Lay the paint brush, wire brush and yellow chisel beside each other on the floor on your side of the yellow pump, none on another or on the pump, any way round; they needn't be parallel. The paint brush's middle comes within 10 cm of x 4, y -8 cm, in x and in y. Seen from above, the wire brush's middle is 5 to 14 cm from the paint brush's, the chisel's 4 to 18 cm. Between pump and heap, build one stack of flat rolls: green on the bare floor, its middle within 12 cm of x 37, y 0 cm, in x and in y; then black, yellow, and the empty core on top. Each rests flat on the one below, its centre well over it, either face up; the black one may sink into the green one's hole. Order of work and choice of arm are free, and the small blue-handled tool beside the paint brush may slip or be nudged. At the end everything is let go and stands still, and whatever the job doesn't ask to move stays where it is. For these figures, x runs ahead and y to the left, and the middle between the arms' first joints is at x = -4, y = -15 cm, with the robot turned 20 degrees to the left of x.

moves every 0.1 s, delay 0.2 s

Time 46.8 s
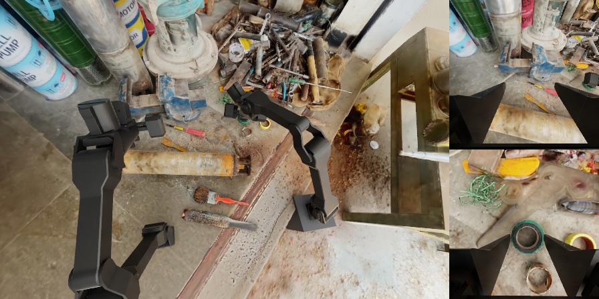C569 R525684367503592539599503486059 L434626323487561578598498518086

R500490500
R500490500
R500489500
R500494500
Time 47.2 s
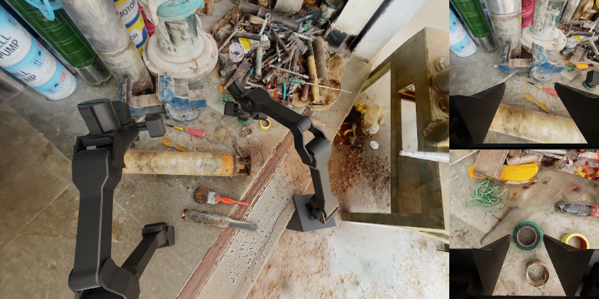C569 R525680367502592539599503486057 L434626323487561578598498518086

R500498500
hold
hold
hold
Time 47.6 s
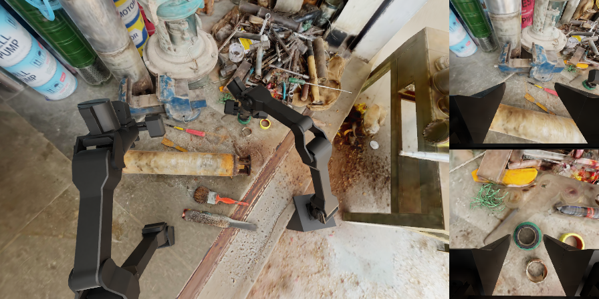C569 R525678367502592539599503486057 L434626323487561578598498518086

hold
R502499500500498500500
R509498498499495499500
R518498496498491498500
R526497494497487498500
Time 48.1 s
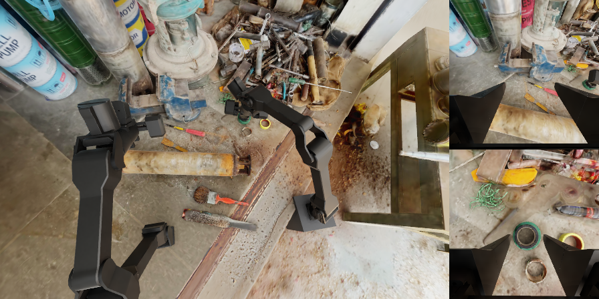C569 R526678367502592539599503488057 L434626323487561578598498518086

R531496490496483498500
R534497487496481498500
R535498484498481499500
R533499482499481499500
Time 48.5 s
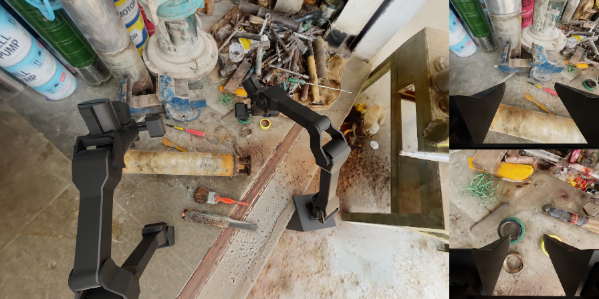C569 R537676364496594534600501507057 L434626323487561578598498518086

R530500482499482499500
R525501483500484499500
R519501486501488500500
R511501491501492500500
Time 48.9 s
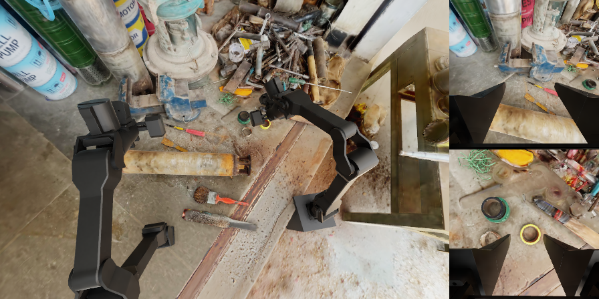C569 R550675357488595530595502532057 L434626323487561578598498518086

R504500497500497500500
hold
hold
hold
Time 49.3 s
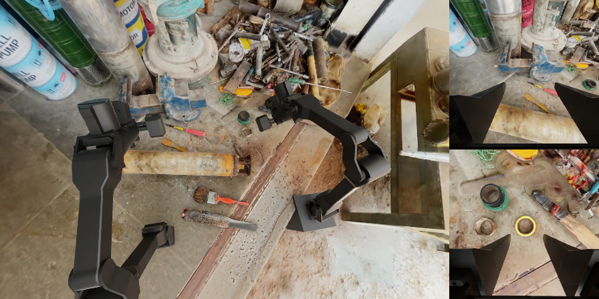C569 R554675353485594529591502541057 L434626323487561578598498518086

hold
R499502500500500500505
R500504501500500500505
R499505502
R500505502
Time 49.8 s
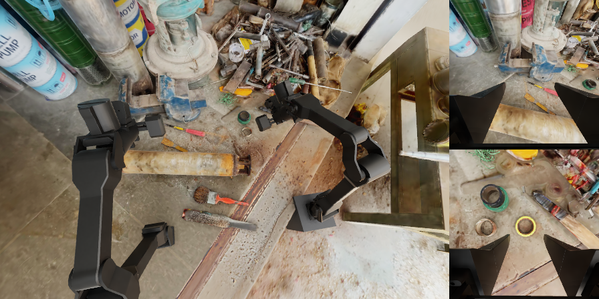C569 R554675354485594529591502541062 L434626323487561578598498518086

R500505501
R499504501
R499502501
hold
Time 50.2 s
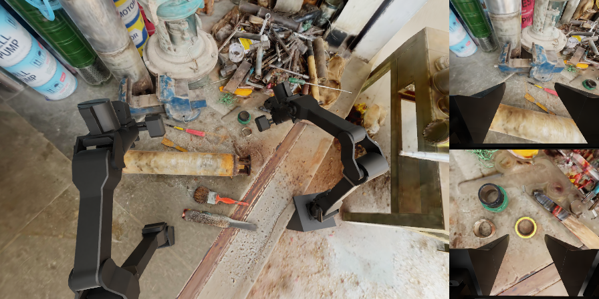C569 R554677354485594529591502541062 L434626323487561578598498518086

hold
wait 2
R498512505
R495533513
R494539513
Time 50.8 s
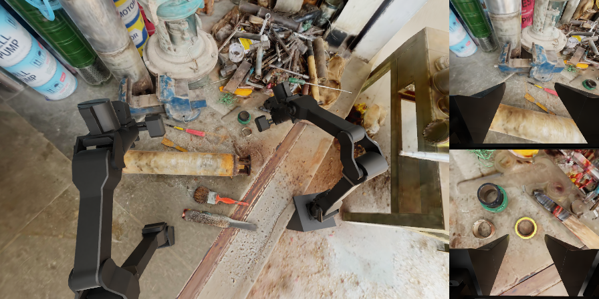C569 R553678355485594529591502541062 L434626323487561578598498518086

R496522507
R499505501
hold
hold
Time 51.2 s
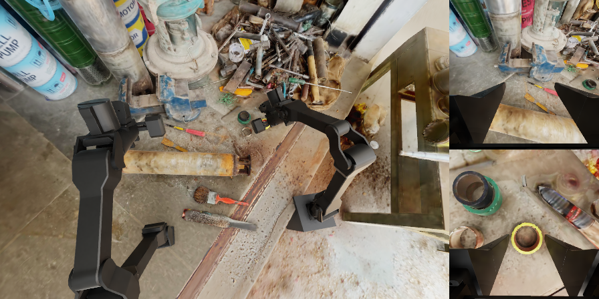C569 R552689358485594529591502541062 L434626323487561578598498518086

hold
R501500500500500500460
R500500500500500500460
R500500500500500500460
R500500500500500500460
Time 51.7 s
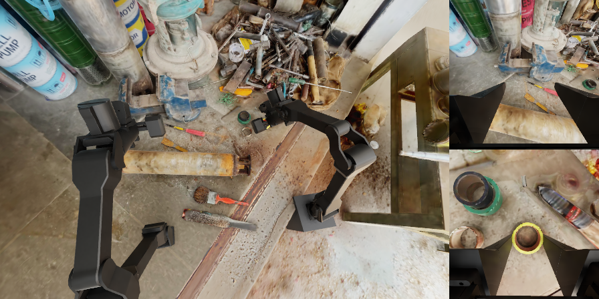C569 R552689358485594529591502541049 L434626323487561578598498518086

R500500500500500500460
R500500500500500500460
R500495500
R500489500
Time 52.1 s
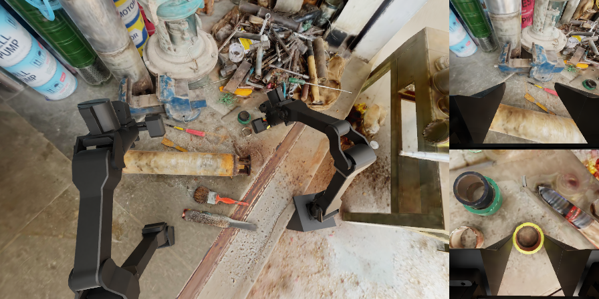C569 R552689358485594529591502541048 L434626323487561578598498518086

R500485500
R500485500
R500486500
R500485500
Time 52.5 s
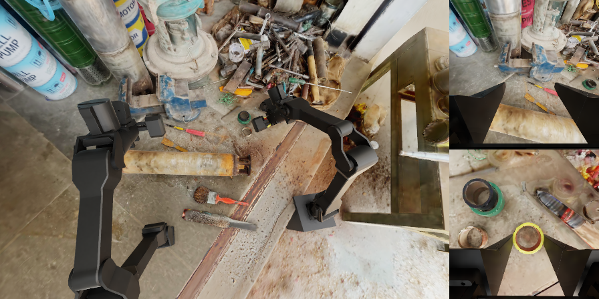C569 R552685358485595529591502541048 L434626323487561578598498518086

R500491500
R500497500
hold
hold
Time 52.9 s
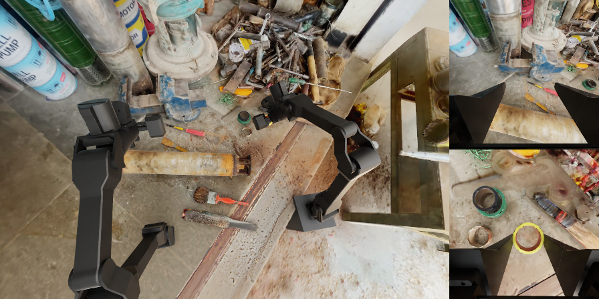C569 R552680358485594529591502541048 L434626323487561578598498518086

R496499502
R487496507500498500490
R475493513500495500490
R465491516500493500490
R460492516500493500490
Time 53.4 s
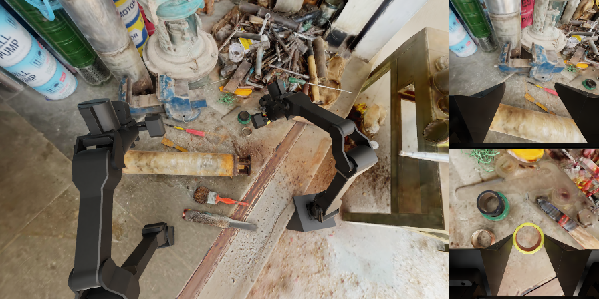C569 R548679360484594529591502542048 L434626323487561578598498518086

R458493513500493500490
R461494509500493500490
R468496506500495500490
R481498504500497500490
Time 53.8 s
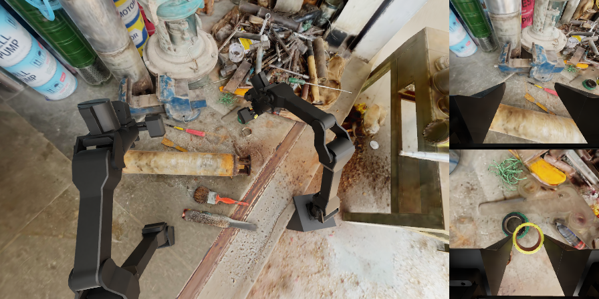C569 R530677365481595527585502552048 L434626323487561578598498518086

R493500502
hold
hold
hold
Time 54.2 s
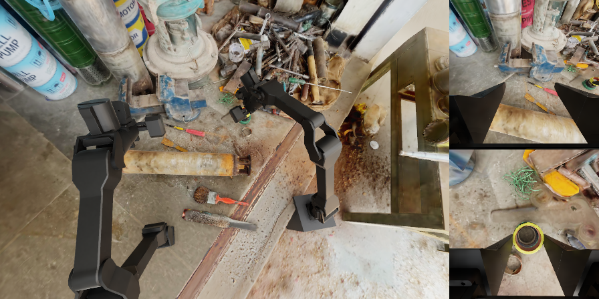C569 R525676366480595526584502554048 L434626323487561578598498518086

hold
R500504500
R500510500
R500513499
R500508499
R500503500
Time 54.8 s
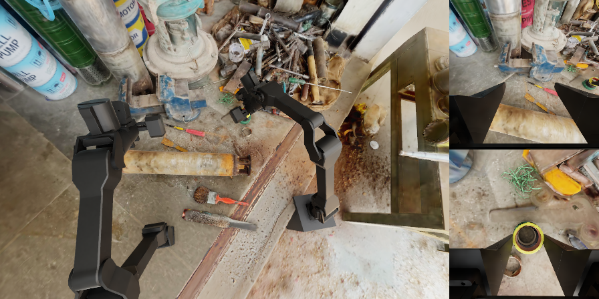C569 R526679366480595526584502554048 L434626323487561578598498518086

hold
hold
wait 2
R500499500500500501514
R500498500501500501513
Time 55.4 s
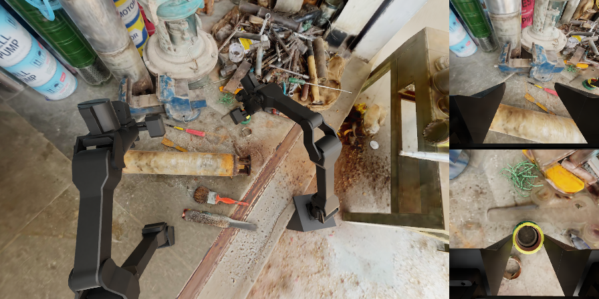C569 R526680366481595526584502554048 L434626323487561578598498518086

R500496499500500500513
R500492499
R500490499
R500490500
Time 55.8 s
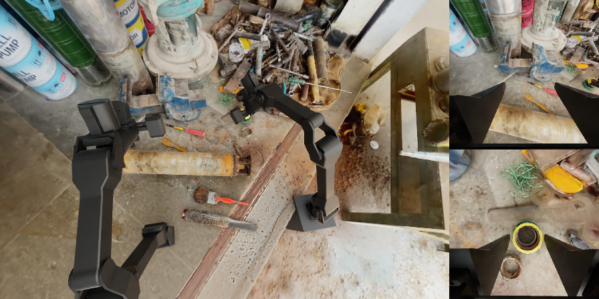C569 R526679366480594526584503554060 L434626323487561578598498518086

R500490499
R500489499
R500493499
R499496500
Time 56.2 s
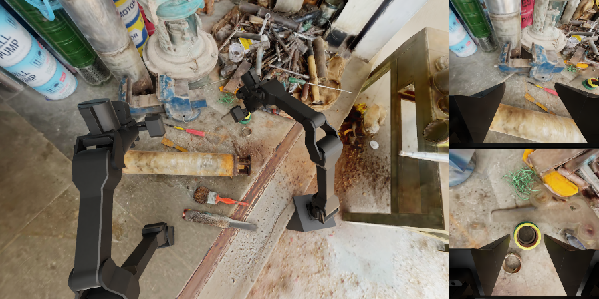C569 R526675366480595526584503554059 L434626323487561578598498518086

hold
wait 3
R501500497
R502500489500498500500
R503499479500497500500
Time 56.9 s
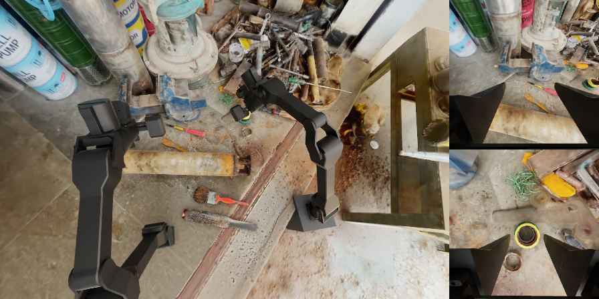C569 R526674365480595526584503554059 L434626323487561578598498518086

R505500470500496500500
R507501464500495500500
R509503461500495500500
R509505464500495500500
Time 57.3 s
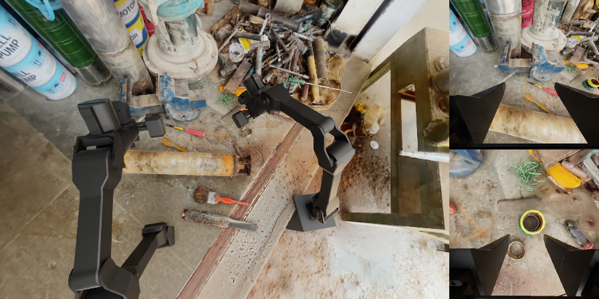C569 R528674356479595525582503558059 L434626323487561578598498518086

R508505470500496500500
R506503481
R503502492
R500500499
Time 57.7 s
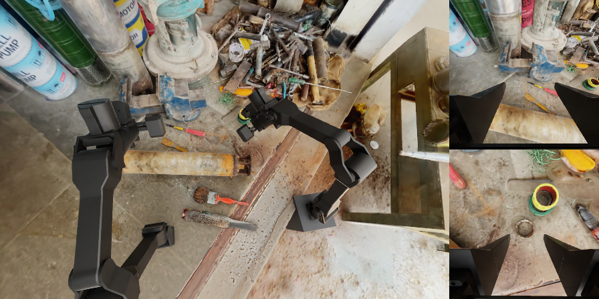C569 R532675342478595523578503563059 L434626323487561578598498518086

hold
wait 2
R496512505
R489538514
R489548515
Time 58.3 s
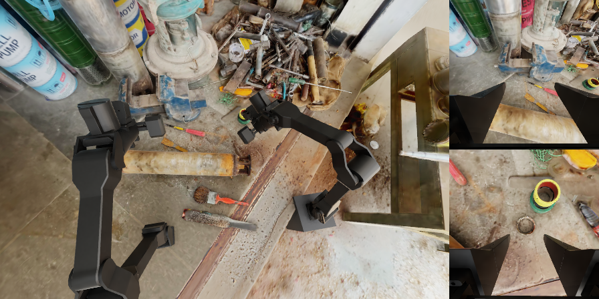C569 R532676342478595524578503563059 L434626323487561578598498518086

R494529507
R498507501
hold
hold
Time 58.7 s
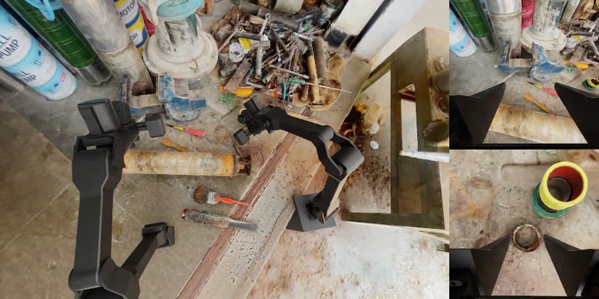C569 R529689346478595523578503563059 L434626323487561578598498518086

hold
R500500500501500500460
R500500500500500500460
R500501499500500500460
R500499501500500500460
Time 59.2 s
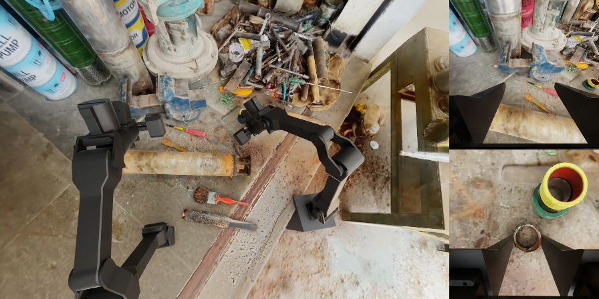C569 R529689346477594524578503563044 L434626323487561578598498518086

R500501500500500500460
R500500500500500500460
R501495500
R501489500
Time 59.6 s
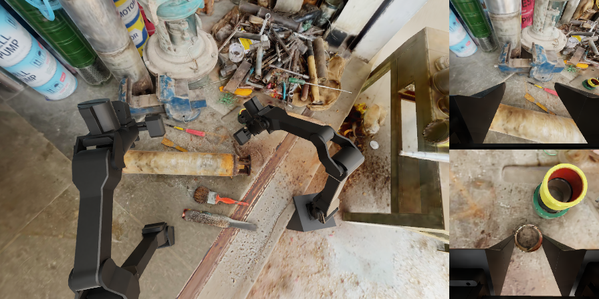C569 R529688346477594524578503563042 L434626323487561578598498518086

R500486499
R500485499
R499486500
R500486500
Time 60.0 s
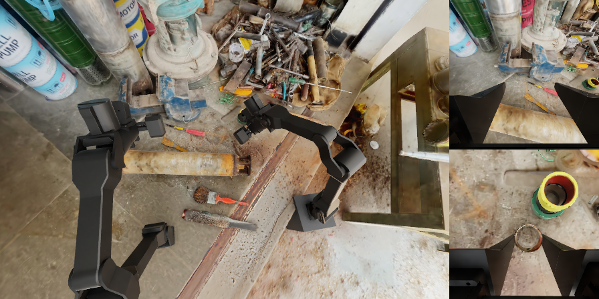C569 R529685346478595523578503563042 L434626323487561578598498518086

R500486500
R500486500
R500485500
R500485500
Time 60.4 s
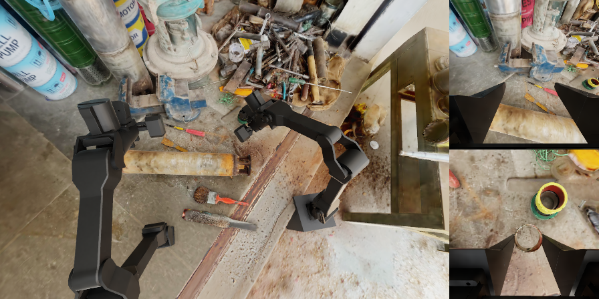C569 R529679346478595523578503563042 L434626323487561578598498518086

R500491500
R500497500
hold
hold
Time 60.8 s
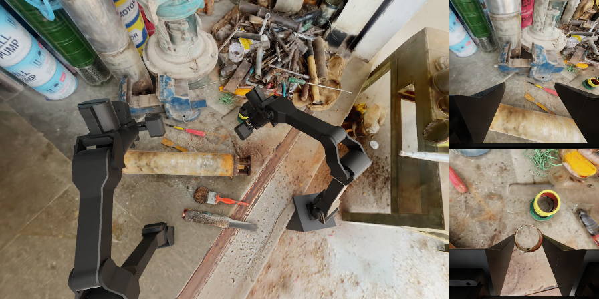C569 R529675346478595524578503563042 L434626323487561578598498518086

R499499505
R496496517500502500490
R493493530500503501490
R493492539501505501490
R495493540501505500490
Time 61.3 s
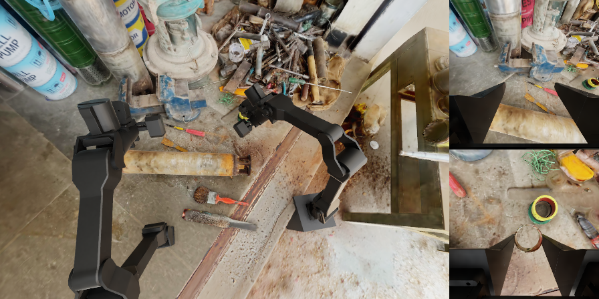C569 R528674350478595524579503562042 L434626323487561578598498518086

R497496533500504500490
R499498521
R500499509
R499501502
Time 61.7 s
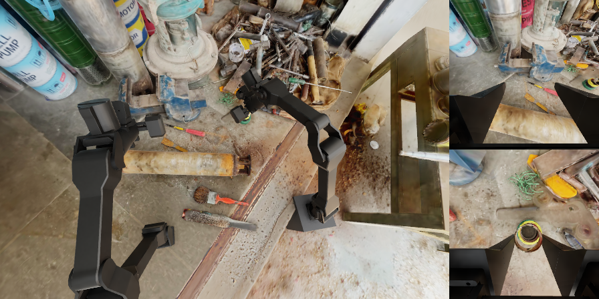C569 R526672364479594526582502557042 L434626323487561578598498518086

hold
hold
hold
hold
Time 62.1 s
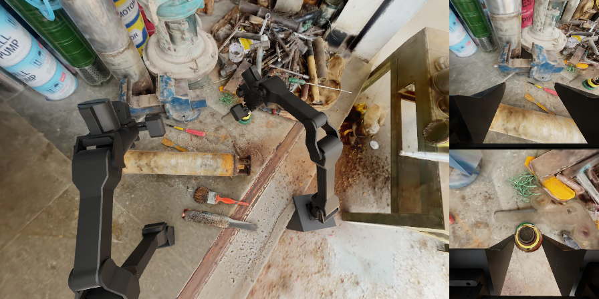C569 R526672366479594526582503557042 L434626323487561578598498518086

R500503500
R499509501
R500513501
R500508500
R501503500
hold
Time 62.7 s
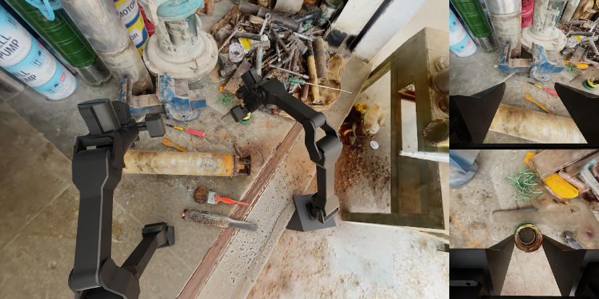C569 R525675366479594526582503557042 L434626323487561578598498518086

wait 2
R500499499500500500514
R500499499500500500514
R500496499500500500514
R500492500
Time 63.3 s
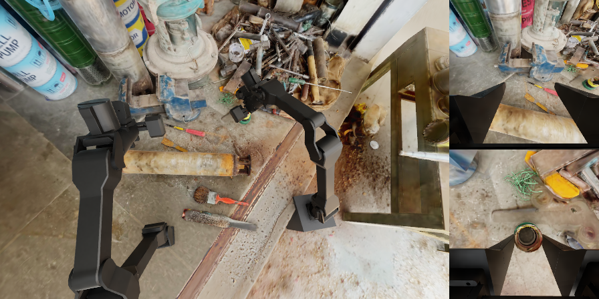C569 R525676366479594526582503557048 L434626323487561578598498518086

R500489500
R500489500
R501490500
R501490500
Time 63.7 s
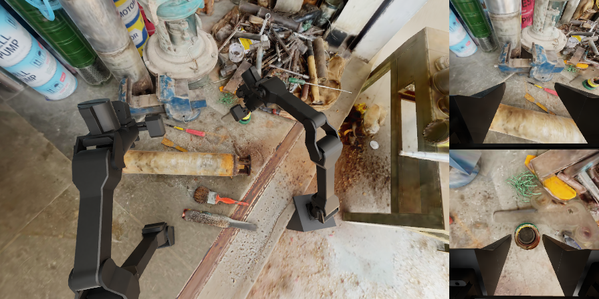C569 R525673366479594526582503557054 L434626323487561578598498518086

R500493500
R500497500
hold
hold
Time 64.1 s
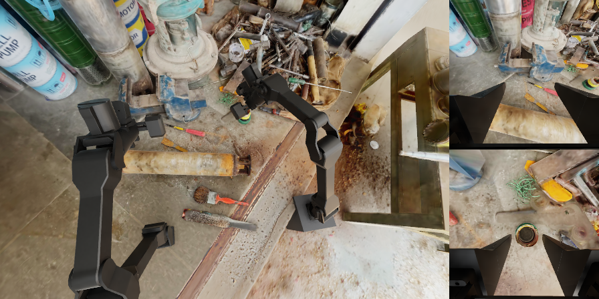C569 R525670366479594526582503557054 L434626323487561578598498518086

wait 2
R503493495
R510479484
R518465471
R524459463
R523464464
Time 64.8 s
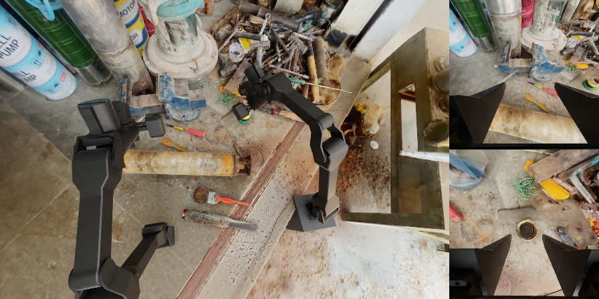C569 R528664362479594526582503557054 L434626323487561578598498518086

R516477474
R507491488
R502499497
hold
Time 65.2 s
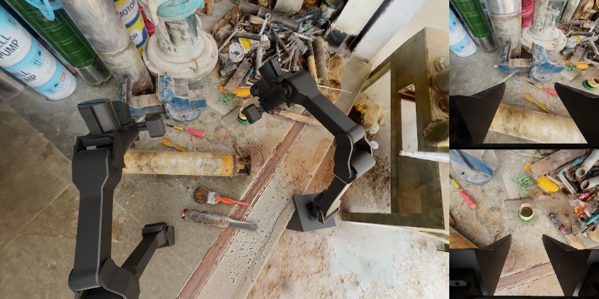C569 R536651351479594526583503556054 L434626323487561578598498518086

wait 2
L500502501499499499500
L501508505496498495500
L503515510491495489500
L504523514486492485500
